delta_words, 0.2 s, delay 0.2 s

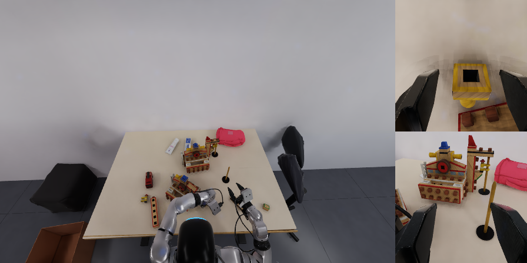R 196 797 364, -44 8 89, 90 2 44, 50. L 61 984 342, -4 100 4, -82 -1 -57, 58. Camera 1004, 0 72 70, 100 -1 0

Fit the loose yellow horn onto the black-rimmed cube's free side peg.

R right 0 tipaway 0 open 1 L left 1 down 5 tipaway 0 close 40
